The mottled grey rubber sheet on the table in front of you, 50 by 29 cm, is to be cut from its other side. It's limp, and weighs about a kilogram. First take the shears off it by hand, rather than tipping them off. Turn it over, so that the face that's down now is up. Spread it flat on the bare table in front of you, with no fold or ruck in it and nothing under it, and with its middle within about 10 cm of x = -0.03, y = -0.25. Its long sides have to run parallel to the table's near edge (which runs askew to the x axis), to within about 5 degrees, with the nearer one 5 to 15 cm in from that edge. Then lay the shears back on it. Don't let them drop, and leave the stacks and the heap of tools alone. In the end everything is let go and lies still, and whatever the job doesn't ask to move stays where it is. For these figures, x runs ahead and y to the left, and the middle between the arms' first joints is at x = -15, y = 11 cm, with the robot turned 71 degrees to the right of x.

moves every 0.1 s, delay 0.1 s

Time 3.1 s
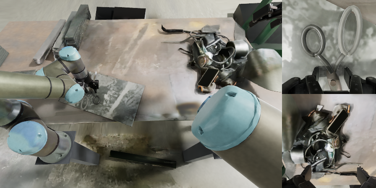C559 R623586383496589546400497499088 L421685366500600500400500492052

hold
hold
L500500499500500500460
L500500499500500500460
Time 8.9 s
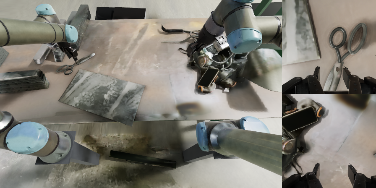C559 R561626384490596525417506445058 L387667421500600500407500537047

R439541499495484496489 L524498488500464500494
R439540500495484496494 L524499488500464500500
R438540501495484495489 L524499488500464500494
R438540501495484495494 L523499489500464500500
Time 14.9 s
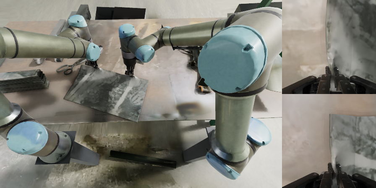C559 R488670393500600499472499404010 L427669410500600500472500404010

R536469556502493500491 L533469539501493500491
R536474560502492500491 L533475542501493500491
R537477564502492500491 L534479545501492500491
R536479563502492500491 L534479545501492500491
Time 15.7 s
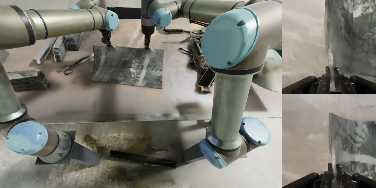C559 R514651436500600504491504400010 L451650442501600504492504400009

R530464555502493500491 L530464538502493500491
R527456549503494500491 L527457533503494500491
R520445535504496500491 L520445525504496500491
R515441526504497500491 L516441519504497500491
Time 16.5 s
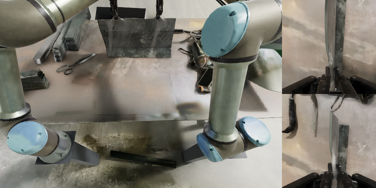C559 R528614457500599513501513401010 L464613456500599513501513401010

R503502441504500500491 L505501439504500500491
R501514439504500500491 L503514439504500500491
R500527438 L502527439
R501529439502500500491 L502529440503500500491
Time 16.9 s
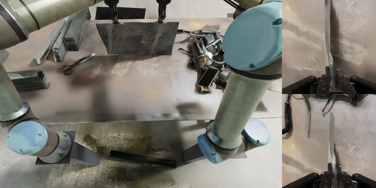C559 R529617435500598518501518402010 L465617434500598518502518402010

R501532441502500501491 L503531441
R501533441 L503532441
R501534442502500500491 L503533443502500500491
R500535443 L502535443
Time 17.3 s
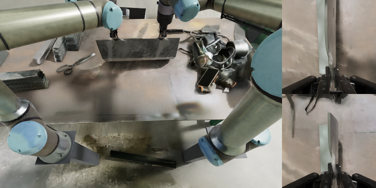C559 R529629414500598519501519402010 L465629412499598519502519402010

R500537444502500500491 L502537445503500500491
R500539445502500501491 L502538445
R501541446503499501491 L503540447503500499491
R501541447 L502541448
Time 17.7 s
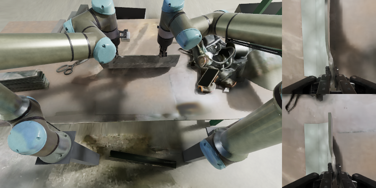C559 R530643394500598522501522402010 L466643392499598522502522402009

R501542447502500500491 L503541448503500499491
R500542447502500500491 L502541448
R500541448 L502539449502500500491
R500538450502500500491 L502537451
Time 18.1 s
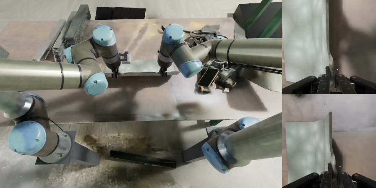C559 R530658375500597525502525403010 L466658373500597524502524403009

R501533456 L503532457
R501528461 L503528461
R500525464 L503524465
R500524463 L502523465
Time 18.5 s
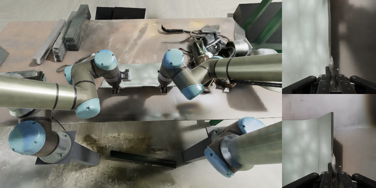C559 R530669360500597526501526403010 L467669358499597525502525403009

R500525463 L502524465
R500525463 L502524464
R500523468 L502521468
R500519472 L502517473
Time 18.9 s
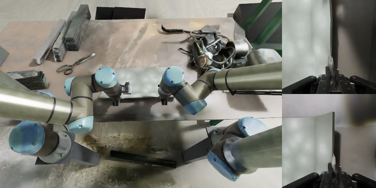C559 R531677347500597526501526403010 L467678346500597525502525403009

R500511485 L502510485
R500505493 L501504494
hold
hold
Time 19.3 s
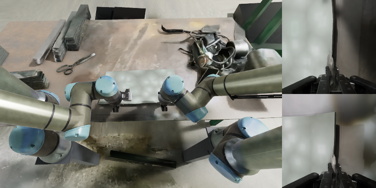C559 R531680343500597526501526403010 L467680342500597525502525403009

hold
R499500499500500501521 L501499500501500500521
R499500499500500500521 L501499500501500500521
R499487498500500500523 L501486499501500500523
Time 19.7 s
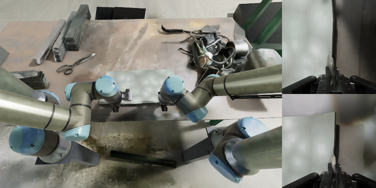C559 R530680343499597526501526403020 L467680342500597526502526403019

R501475496500500500513 L500474497500500500513
R506456496500500501506 L493458503500498499506
R511448495 L485454509499496499500
R525447499500500500510 L466468529497491499506
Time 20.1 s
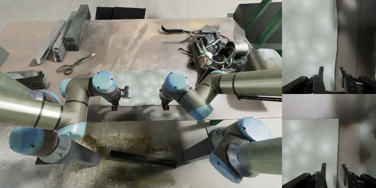C559 R532667342500597526501526403036 L465668343500597525504525403036

R537454501500500500506 L453486543496488499500
R547461504500500500511 L443501555495486498505
R549463503500500500505 L443502554496486498500
R549464503500500500510 L443503554495486498505
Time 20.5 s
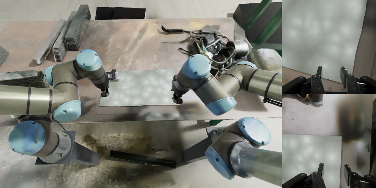C559 R547651343500597526501526403047 L447664360498598520520519404041

R549464503500500500505 L444502554495486499500
R548463504500500500511 L444502554495486498505
R549463504500500500506 L444502554495486498500
R540469503500500500508 L444502554495486498505
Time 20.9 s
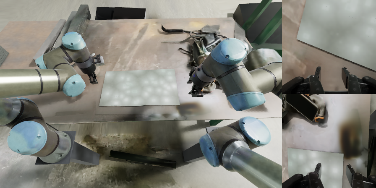C559 R565638344500597526501526403058 L426665380498599513537513408046

R531476502 L444502555495486498500
R515488501 L443503554495486499500
R506495501 L443504554495486499500
L444508553495487499500
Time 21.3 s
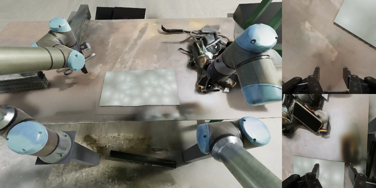C559 R573632344500597526501526403060 L406665400498600507553507415049

L444512553496488498500
L446519551496489498500
L448523549497490499500
L460521537497493500500
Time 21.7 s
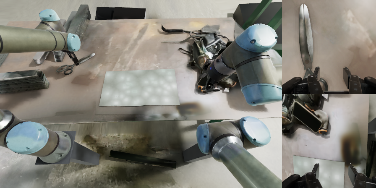C559 R573632344500597526501526403060 L387671419500600502565501424049

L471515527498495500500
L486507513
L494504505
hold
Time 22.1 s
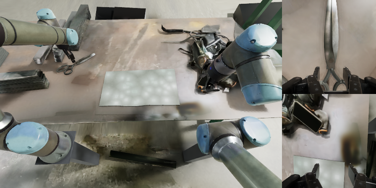C559 R573632344500597526501526403060 L379675426500600500568500427049

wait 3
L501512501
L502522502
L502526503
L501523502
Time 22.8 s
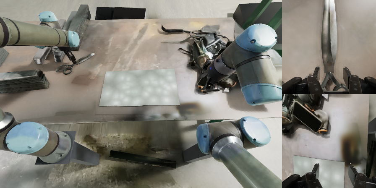C559 R573632344500597526501526403060 L380680426500600500568500427049

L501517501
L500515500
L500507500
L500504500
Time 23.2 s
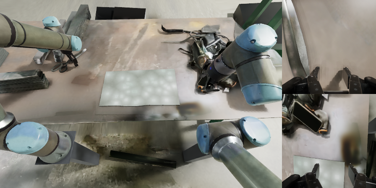C559 R573632344500597526501526403060 L380686427500600500568500427049

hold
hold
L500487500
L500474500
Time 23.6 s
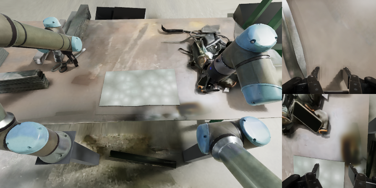C559 R573632344500597526501526403060 L380686426500600500568500427049

L489466489500496500495
L478468479500492500495
L464481465500487500484
L460491460500486500488
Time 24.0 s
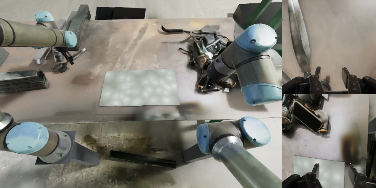C559 R573632344500597526501526403060 L373675420500600500574500432043

L464500464500487500483
L472499473501490500494
L486499487501495500494
L494498495
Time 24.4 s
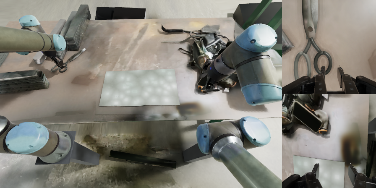C559 R573632344500597526501526403060 L362675409500600500582500443026

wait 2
L501500501
hold
L501501502
L501502502
L502503502
L502503502
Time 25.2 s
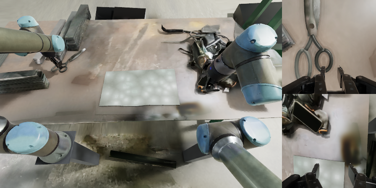C559 R573632344500597526501526403060 L363675410500600500582500443026

L501503502
L501503502
L501501502
L501501502
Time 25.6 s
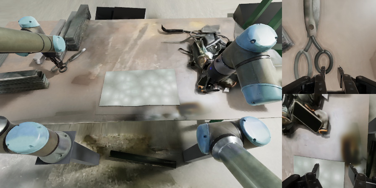C559 R573632344500597526501526403060 L363676410500600500582500443026

L501502502
L502503501
L502503502
L502502502
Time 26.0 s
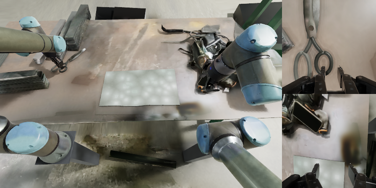C559 R573632344500597526501526403060 L364676411500600500582500443026

L501503501
L502502502
L501503502
L501503502
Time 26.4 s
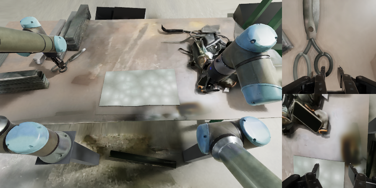C559 R573632344500597526501526403060 L364677411500600500582500443026

L501503502
L501502502
L502502502
L502502502
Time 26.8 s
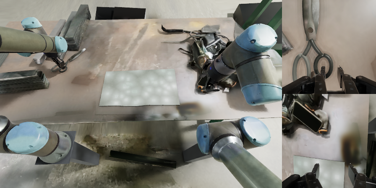C559 R573632344500597526501526403060 L364678412500600500582500443026

L502503502
L501503502
L501503502
L501503501
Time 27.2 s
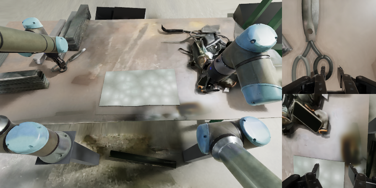C559 R573632344500597526501526403060 L365679412500600500582500443026

L501503501
L501503501
L501503501
L502503501
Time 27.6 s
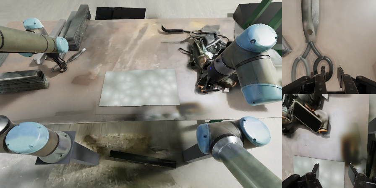C559 R573632344500597526501526403060 L365679413500600500582500443026

L502503501
L501503501
L500503501
L500503500
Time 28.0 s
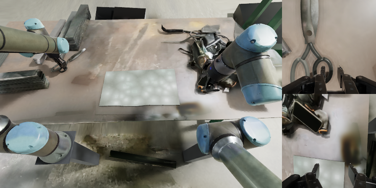C559 R573632344500597526501526403060 L366680413500600500582500443026

L500503500
L500504500
L500505500
L500504499
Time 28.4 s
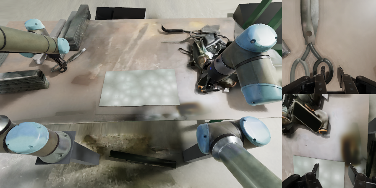C559 R573632344500597526501526403060 L366681413500600500582500443026

L500503499
L500503499
L500503500
L500504499
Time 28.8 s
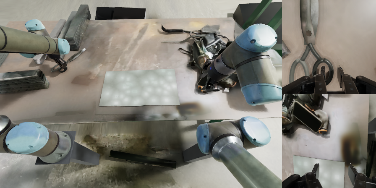C559 R573632344500597526501526403060 L366682413500600500582500443026

L500504499
L500504499
L500504499
L500504499
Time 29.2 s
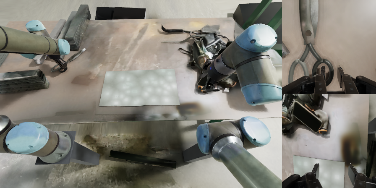C559 R573632344500597526501526403060 L366683413500600500582500443026

L500504499
L500504499
L500504499
L500504499
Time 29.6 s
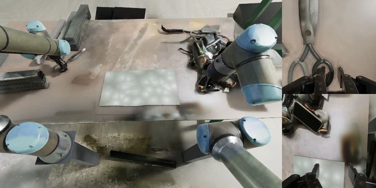C559 R573632344500597526501526403060 L366683413500600500582500443026

L500504499
L500504499
L500504499
L500504499
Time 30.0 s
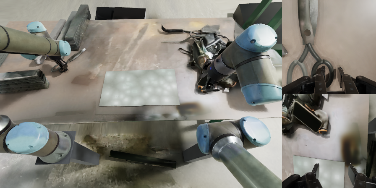C559 R573632344500597526501526403060 L366684413500600500582500443026

L500504499
L500503499
L500503499
L500502499
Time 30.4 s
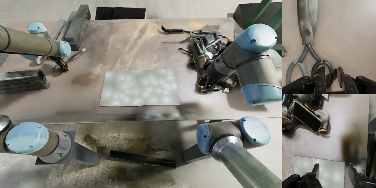C559 R573632344500597526501526403060 L366685413500600500582500443026

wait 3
L501501500500500500474
L501501500500500500474
L500500500500500500475
L500500499500500500486
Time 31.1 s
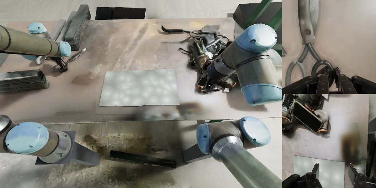C559 R573632344500597526501526403060 L366685413500600500582500443013

L509500495500500500488
L518500491500500500488
L527500487499500500488
L500500500
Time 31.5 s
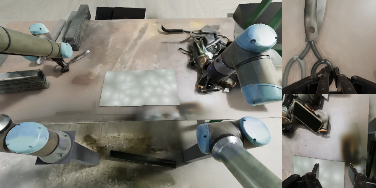C559 R573632344500597526501526403060 L369685412500600500582500443013

L500500500
L488499506
L497499501
L496499502
